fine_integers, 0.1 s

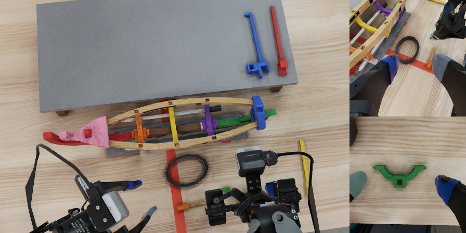R 180 -125 30, 33 1 -94, 4 -100 0, 89. L 185 56 131, 38 -82 -42, -91 -42 0, 41. Camera 130 14 824, 26 -3 -97, -12 -99 0
18010,-12451,2952,-30931,-549,-5292,8924,18482,5626,13076,18966,-12126,12092,4122

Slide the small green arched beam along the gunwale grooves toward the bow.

18477,-12343,2355,-30845,-476,-5440,8925,18483,5621,13077,18982,-12133,12070,4168
